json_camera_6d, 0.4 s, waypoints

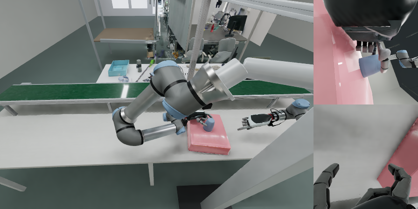R 731 205 1086, -30 53 79, -94 -1 -35, 98, tips 21 77 195, 20 188 193, 5 133 125, -17 130 124, -39 129 119. L 431 144 1057, 60 59 -53, 80 -42 44, 77, tips -28 81 200, -29 173 197, -13 128 130, 9 128 128, 31 129 121. Camera 807, 0 -73 -69
{"right": {"position": [0.731, 0.205, 1.086], "rotation": [0.175, 0.848, -0.501, -0.937, -0.012, -0.349], "gripper": 0.098, "thumb": [0.021, 0.077, 0.195], "index": [0.020, 0.188, 0.193], "middle": [0.005, 0.133, 0.125], "ring": [-0.017, 0.130, 0.124], "little": [-0.039, 0.129, 0.119]}, "left": {"position": [0.431, 0.144, 1.057], "rotation": [-0.041, 0.687, 0.725, 0.795, -0.417, 0.440], "gripper": 0.077, "thumb": [-0.028, 0.081, 0.200], "index": [-0.029, 0.173, 0.197], "middle": [-0.013, 0.128, 0.130], "ring": [0.009, 0.128, 0.128], "little": [0.031, 0.129, 0.121]}}

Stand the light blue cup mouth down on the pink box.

{"right": {"position": [0.731, 0.205, 1.085], "rotation": [0.175, 0.848, -0.501, -0.937, -0.013, -0.348], "gripper": 0.099, "thumb": [0.021, 0.077, 0.195], "index": [0.020, 0.188, 0.193], "middle": [0.005, 0.133, 0.125], "ring": [-0.017, 0.130, 0.124], "little": [-0.039, 0.129, 0.119]}, "left": {"position": [0.386, 0.078, 1.074], "rotation": [-0.047, 0.687, 0.725, 0.795, -0.414, 0.443], "gripper": 0.088, "thumb": [-0.028, 0.082, 0.200], "index": [-0.029, 0.172, 0.197], "middle": [-0.013, 0.128, 0.130], "ring": [0.009, 0.128, 0.128], "little": [0.030, 0.129, 0.121]}}
